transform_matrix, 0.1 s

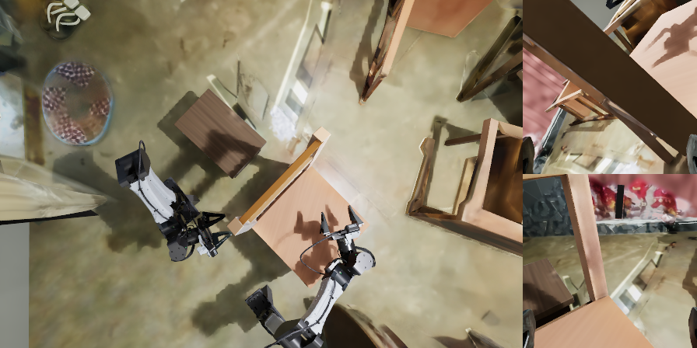R 464 -120 590, 42 90 -12, 90 -43 -6, 98. L 122 95 545, 93 -36 -5, -29 -66 -69, 97. Camera 289 88 1667, 5 6 -100, 77 -63 0
right matrix: 0.104 0.900 0.423 0.464 0.080 -0.431 0.899 -0.120 0.991 -0.059 -0.117 0.590; gripper: 0.098
left matrix: -0.214 -0.290 0.933 0.122 -0.662 -0.659 -0.357 0.095 0.718 -0.694 -0.051 0.545; gripper: 0.097

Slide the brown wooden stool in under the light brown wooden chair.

right matrix: 0.070 0.897 0.436 0.459 0.087 -0.441 0.894 -0.125 0.994 -0.025 -0.109 0.601
left matrix: -0.114 -0.284 0.952 0.142 -0.555 -0.777 -0.298 0.118 0.824 -0.562 -0.069 0.540; gripper: 0.098
